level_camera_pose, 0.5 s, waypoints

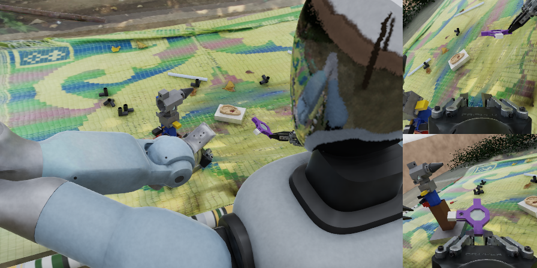R 210 739 833, -86 31 41, 51 37 78, 16. L 10 702 748, 25 59 77, 66 48 -58, 24. Camera 883, 0 66 75, 100 0 0
R553685458414531541551537578016 L502675437525559577566548442024

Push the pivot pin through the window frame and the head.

R553685458414531541551537578000 L475679429515559579564555447024
